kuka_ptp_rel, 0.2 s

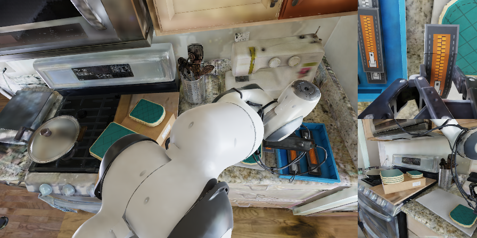R joints -29 32 -14 -102 18 136 -47, 518 -438 106, 12 1 -99, 10 99 3, 41. Camera 142 -205 847, 53 16 -83, 7 -99 -15

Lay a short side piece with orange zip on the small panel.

PTP_REL {A1 2.57, A2 -1.36, A3 0.34, A4 -4.42, A5 -0.10, A6 3.30, A7 3.11}
GRIP(22.9)
